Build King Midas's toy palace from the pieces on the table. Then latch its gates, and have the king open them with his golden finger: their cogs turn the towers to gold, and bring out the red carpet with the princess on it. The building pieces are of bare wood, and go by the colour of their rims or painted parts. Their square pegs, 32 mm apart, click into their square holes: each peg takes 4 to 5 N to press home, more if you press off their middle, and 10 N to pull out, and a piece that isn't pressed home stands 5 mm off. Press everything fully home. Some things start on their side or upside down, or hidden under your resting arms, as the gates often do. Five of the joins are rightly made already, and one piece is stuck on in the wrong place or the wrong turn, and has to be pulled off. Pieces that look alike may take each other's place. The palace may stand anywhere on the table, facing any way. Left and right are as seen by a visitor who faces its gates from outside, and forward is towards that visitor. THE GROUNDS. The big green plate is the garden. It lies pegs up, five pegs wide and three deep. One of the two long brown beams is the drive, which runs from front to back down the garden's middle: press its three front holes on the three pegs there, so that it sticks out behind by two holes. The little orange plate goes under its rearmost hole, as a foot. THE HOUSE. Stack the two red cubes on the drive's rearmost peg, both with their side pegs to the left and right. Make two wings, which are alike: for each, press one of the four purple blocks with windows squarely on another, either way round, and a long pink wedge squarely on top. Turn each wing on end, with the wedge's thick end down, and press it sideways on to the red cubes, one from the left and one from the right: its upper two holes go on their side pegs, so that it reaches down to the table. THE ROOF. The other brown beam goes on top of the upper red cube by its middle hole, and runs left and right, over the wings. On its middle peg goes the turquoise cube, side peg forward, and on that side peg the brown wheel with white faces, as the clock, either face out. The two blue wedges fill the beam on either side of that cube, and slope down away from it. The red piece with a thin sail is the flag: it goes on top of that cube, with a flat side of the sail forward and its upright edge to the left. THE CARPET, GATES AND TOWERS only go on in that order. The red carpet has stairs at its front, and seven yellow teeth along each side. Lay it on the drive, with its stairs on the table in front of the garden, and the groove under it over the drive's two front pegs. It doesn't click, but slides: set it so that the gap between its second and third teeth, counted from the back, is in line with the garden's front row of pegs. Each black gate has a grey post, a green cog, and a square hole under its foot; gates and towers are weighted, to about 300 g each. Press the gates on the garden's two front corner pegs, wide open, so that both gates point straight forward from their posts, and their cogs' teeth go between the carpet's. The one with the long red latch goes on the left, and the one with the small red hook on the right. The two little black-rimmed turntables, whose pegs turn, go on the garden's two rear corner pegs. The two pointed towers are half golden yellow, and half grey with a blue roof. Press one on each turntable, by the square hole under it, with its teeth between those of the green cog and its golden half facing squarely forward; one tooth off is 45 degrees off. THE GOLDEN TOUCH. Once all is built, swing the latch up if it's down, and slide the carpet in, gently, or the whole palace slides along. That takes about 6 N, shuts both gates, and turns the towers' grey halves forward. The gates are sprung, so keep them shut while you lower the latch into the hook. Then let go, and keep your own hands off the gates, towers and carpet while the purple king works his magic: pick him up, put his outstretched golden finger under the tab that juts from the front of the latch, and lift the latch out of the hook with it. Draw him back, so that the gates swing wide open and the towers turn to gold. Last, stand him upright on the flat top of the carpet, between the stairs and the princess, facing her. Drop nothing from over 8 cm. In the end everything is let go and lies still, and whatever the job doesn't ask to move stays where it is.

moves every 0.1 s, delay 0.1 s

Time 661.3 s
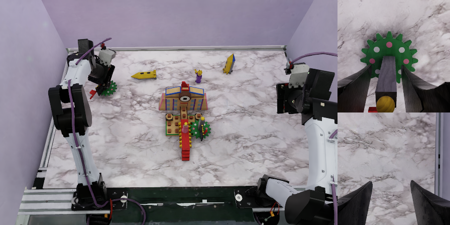C560 R608685369511571570599483502056 L431727421521587544590500456030

L500501501500500500482
L499501501500500500483
L500501501500500500483
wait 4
L499490502
L499480502
L502463500
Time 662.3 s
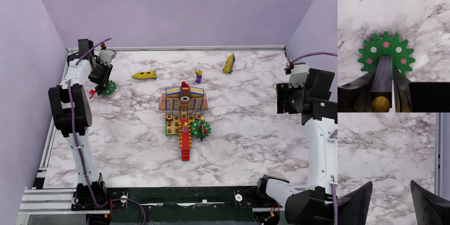C560 R608685369511571570599483502056 L431727420521587544590500456018

L505447500
L516447493500498500490
L526454483498496499490
L528465478497495499490
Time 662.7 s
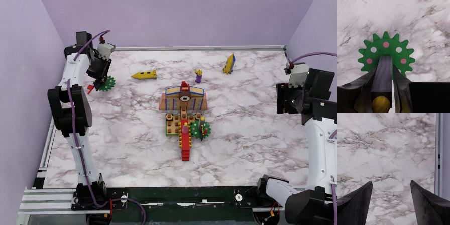C560 R608685369511571570599483502056 L433718420520588543590500457018

L531470473497494499490
L530475472497492500490
L525482473497492500490
L527484473497491501490
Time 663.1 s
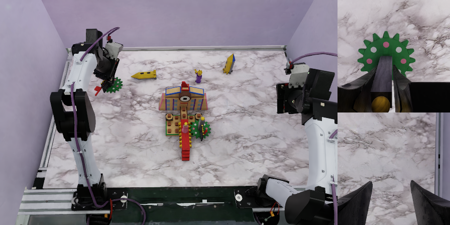C560 R608685369511571570599483502056 L443712413519590540592498460018

L529485473498490501490
L524486476499491501490
L526484475500490501490
L527483475501490501490
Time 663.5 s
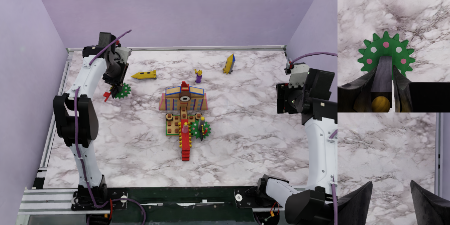C560 R608685369511571570599483502056 L453710404515592537594498466018

L523485477501490501490
L526485476501490501490
L527485476501489501490
L523488478501490501490
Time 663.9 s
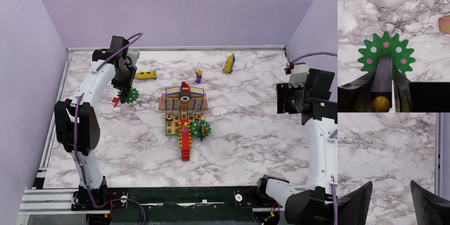C560 R608685369511571570599483502056 L462707397512592537596499472018

L525488475501489501490
L525488474502489501490
L521488476502489502490
L523487475503489501490
